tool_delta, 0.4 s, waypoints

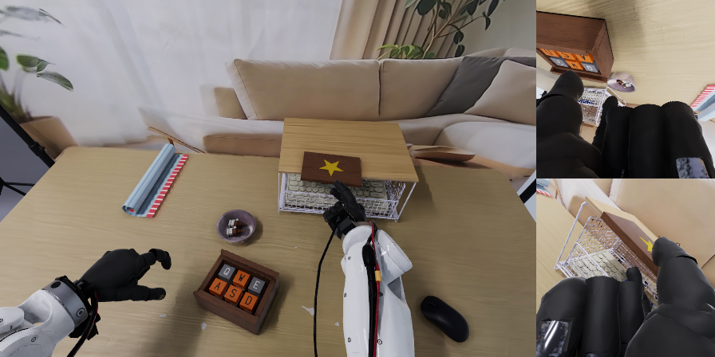R 159 528 480, -9 -37 92, 3 -93 -37, 30, tips -1 -124 208, 9 -160 200, -20 -127 106, -7 -125 94, 13 -116 90. L -224 569 268, 71 71 3, -4 0 100, 41, tips -24 128 209, -5 177 205, -19 130 106, -5 129 94, 12 123 88. Camera 719, 0 72 70, 100 1 0

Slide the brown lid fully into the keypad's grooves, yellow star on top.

R487485539500498499501t500500500r500500500 L500500500500500500499t500500500i500500500
